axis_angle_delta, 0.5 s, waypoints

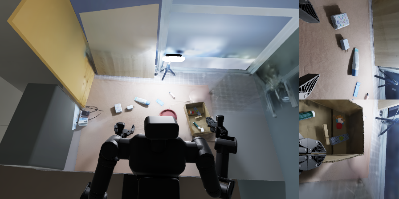R 348 -429 127, 74 16 -65, 20 -98 -1, 4. L 275 234 101, 81 -9 -57, -12 -99 -1, 108. Camera -142 39 1366, 45 2 -89, 6 -100 1

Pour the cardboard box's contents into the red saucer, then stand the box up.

right position: 1.5 1.7 1.5; rotation: -0.53 0.38 0.76 8.5; gripper: 0.0
